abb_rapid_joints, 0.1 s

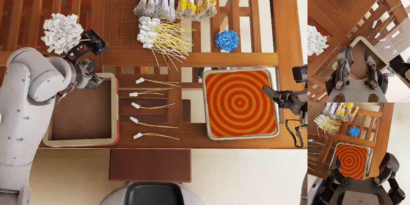R joints -87 -73 113 -118 -57 -24 66, 455 -343 176, 78 22 -58, 27 -96 1, 121. L joints 58 -67 -74 -95 49 -23 -88, 476 196 122, 29 -31 -90, -68 -74 3, 33. Camera 234 16 878, 21 0 -98, 2 -100 0
T_ROB_R: MoveAbsJ [-87.0,-72.5,112.7,-118.2,-57.0,-24.0,65.8], vmax, fine, tool0;
T_ROB_R: g_MoveTo 120.6;
T_ROB_L: MoveAbsJ [57.5,-67.4,-74.1,-95.3,48.7,-22.9,-87.5], vmax, fine, tool0;
T_ROB_L: g_MoveTo 33.1;

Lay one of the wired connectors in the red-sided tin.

T_ROB_L: MoveAbsJ [36.9,-69.3,-46.8,-77.3,42.4,-22.1,-87.6], vmax, fine, tool0;
T_ROB_L: g_MoveTo 32.3;
